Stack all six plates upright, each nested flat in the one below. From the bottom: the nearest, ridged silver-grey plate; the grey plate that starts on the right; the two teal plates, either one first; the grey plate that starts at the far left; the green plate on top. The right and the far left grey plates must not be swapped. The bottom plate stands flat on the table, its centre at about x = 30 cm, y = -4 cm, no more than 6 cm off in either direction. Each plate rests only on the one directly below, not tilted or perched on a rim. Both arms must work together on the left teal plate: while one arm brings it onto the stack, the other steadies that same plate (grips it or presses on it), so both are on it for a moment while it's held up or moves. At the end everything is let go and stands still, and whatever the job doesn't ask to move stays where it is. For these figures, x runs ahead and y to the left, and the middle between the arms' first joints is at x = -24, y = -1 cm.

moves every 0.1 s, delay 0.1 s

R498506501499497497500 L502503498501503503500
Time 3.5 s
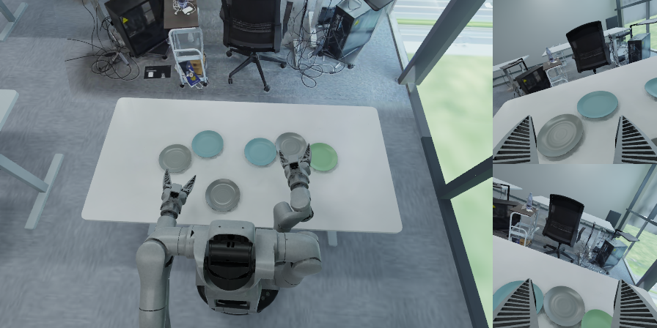C563 R553770412505536593594468507119e523794282 L425796393501537593595528487119e419757227

R497511501499494495500 L504507496502506506500
R496523502497488489487 L509516491503513511486
R494532502496484484487e538506482 L513521488504519516486
R491542503495479480480e546504482 L517527485505523520480
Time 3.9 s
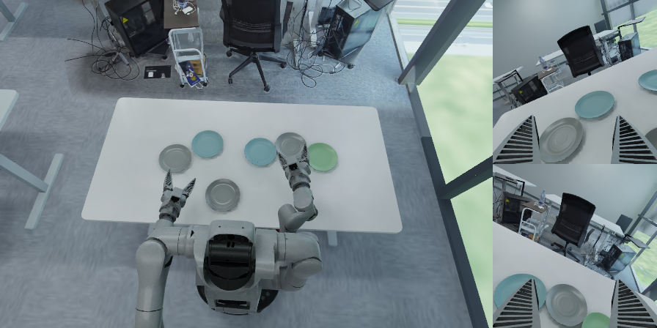C563 R551776413497538592589459520108e531796278 L427799391509533594589540477108e414753227

R489549503493476478487 L519529483507525522487
R489550503493475477481 L520530482507527522481
R488550503494475477488 L519530483507527522487
R489550503494475477480e567493508 L518528485507526522480
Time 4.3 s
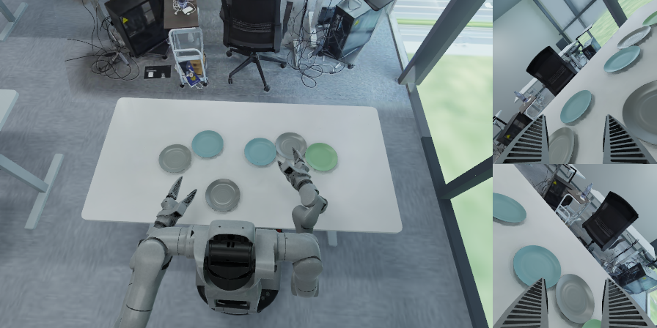C563 R547794415480550584562440550080e551797275 L433811384532529590559568456080e399748231

R489550503494474477487e572488516 L518527485507526522487
R494547506495475476481 L518526485508526522481
R494546507495475476488 L517526485508526522487
R489546506494474477480e552478540 L516526486508526522480
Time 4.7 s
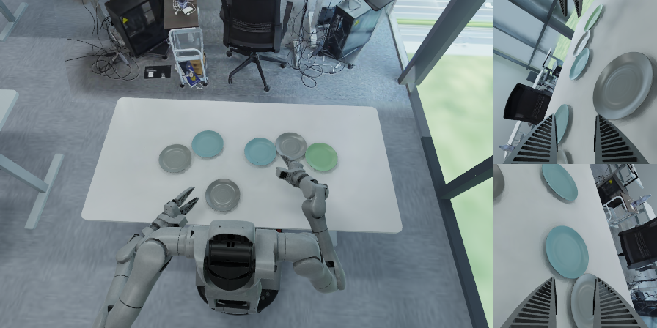C563 R542815416470566569519433572053e574793281 L440822377554534577516586451053e387749240

R491544507495474477487e550474546 L516525486508526522487
R498537509496478478484 L515522488507524520484
R499531510497480481491 L513520489506521518491
R501519511499486487492e517483533 L509514493505515513491
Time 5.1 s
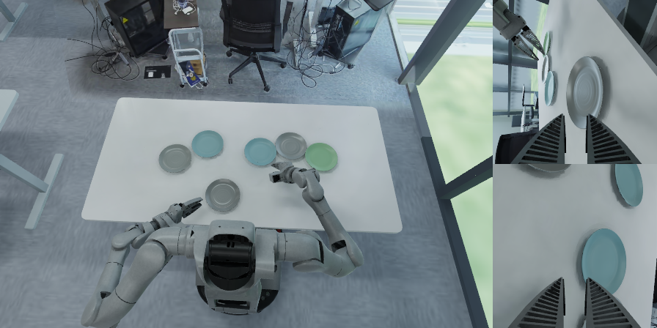C563 R536834417470581551474442577028e590785295 L446833370566545560474589463028e379750250

R502511509500491492500e516483525 L507507496503510508500
R503503507500496496500 L505502498502505503500
R502498504 L503500500
R500499501
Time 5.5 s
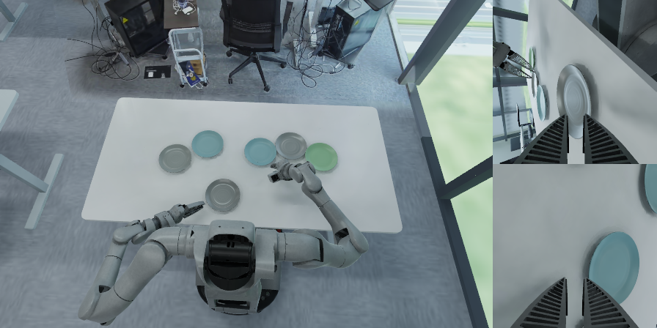C563 R537838419473584547460446574023e594781303 L448836368568549554461587470022e376750254

hold
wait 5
R496507502500503500493 L502505502
R493513504500506500493 L505511505
R488520508500511500488 L506516510
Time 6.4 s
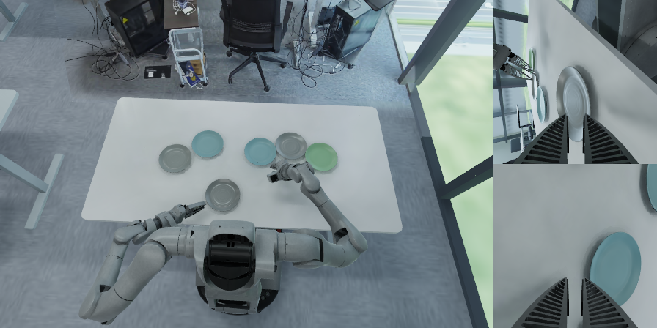C563 R536841419474585547461447575018e593782304 L449838368569549554461587470022e376751255

R484525511501514500492e479514507 L506519512
R482518519501511501491e481509516 L506518514
R489506530502507501500 L507515514
R489498534502504500500 L507509514
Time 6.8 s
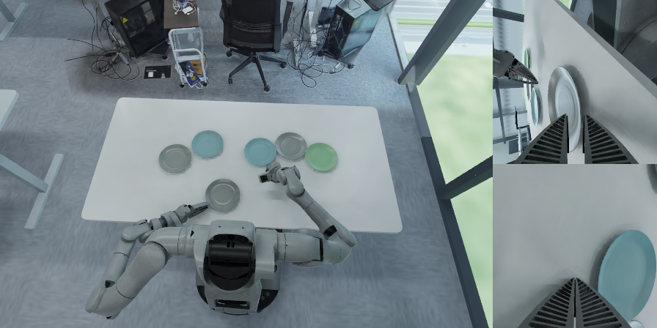C563 R530850423482585549472448580000e586787308 L453846371569549553461587470022e377757259

R488497533 L506505512
R489495534e488496530 L505504511
R489495533e491494530 L506504510
R492493535 L503502507500500501486
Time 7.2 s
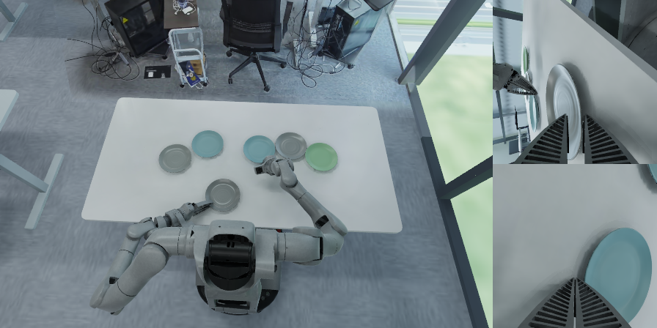C563 R525852435483585549473448581000e579788318 L456848375569549554461587471022e378761262

R490494534 L499501503500500501486
R489496528 L498501501500500500487
R490495523 L498502500500499500495
R496489508502500502514e506495505
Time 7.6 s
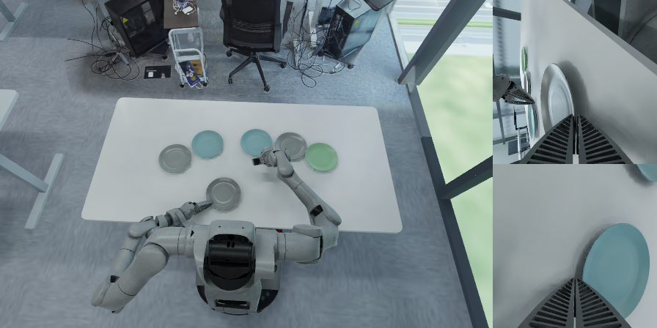C563 R523851446483585550473447581000e575786327 L457850376569549553460587471004e378762263

R500483495504500502506e518496492
R522476488509500503507 L500493501
R536475482512500505500 L500487501
R556484482513500504506 L501479503499500501497
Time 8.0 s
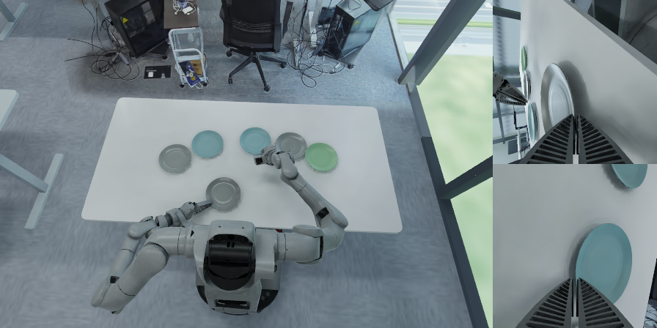C563 R526841446479579558476438575005e583784321 L456848376568549554460587470003e378761263

R566493484513499504506 L503473504
R572502485513499504509 L506479506
R571510483513499504507 L507488507499500501497
R567519482511500503509 L504494506
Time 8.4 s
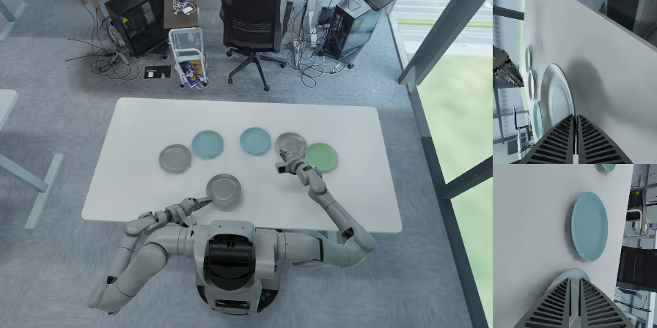C563 R551834443474561575481421558013e601775300 L458840378568551553459586469003e376759262

R561522483509500503506 L502496504
R544518487506499502505e502496480 L501498501
R530513491504500501500e497503488 L500498501
R512508495
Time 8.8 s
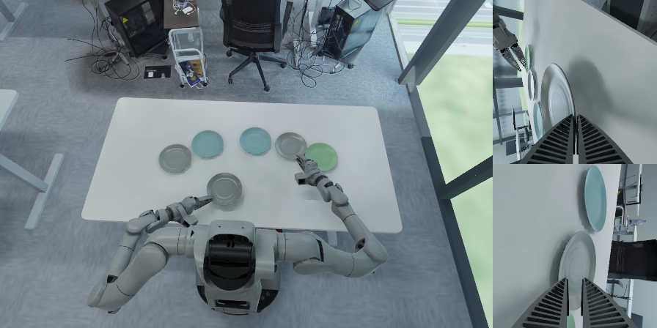C563 R572839438471550582484413547020e606769288 L459839378567552553459586469003e376759263

R504503498
R501498500
R501498501
R501498501
R501498501
R501498501
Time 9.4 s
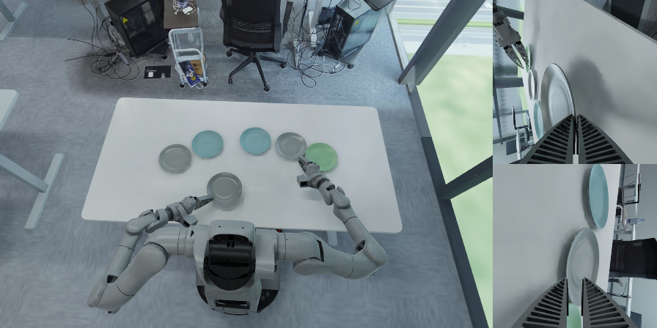C563 R574841437471549582485413546020e606769287 L459839379567552553459586469003e376759263

hold
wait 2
R498505504 L505500506
R496511507 L510499511
R494515511 L519496523501499500497
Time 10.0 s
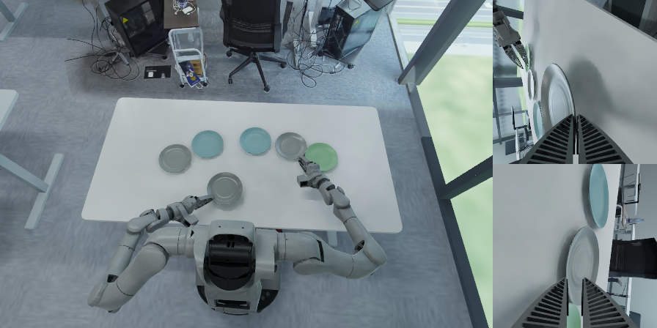C563 R574842437471549583484413546020e605771288 L460839380567552553459585468003e376760264

R493515515 L526495533
R493510516 L533494544501498500497
R494505515 L536494551501497501497
R495503513 L536495553502497501497
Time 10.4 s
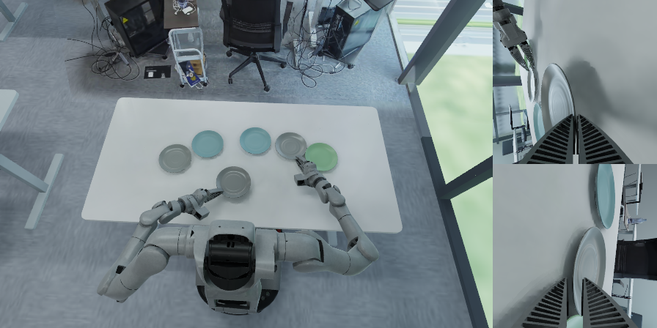C563 R572848442471549583484413546020e601776292 L472840391566553553459585466003e379769274

R495503512 L533498552502497500497
R496502508500500500488 L522506541
R498501503500500500488 L515509531
R499503499499499500487 L509514518
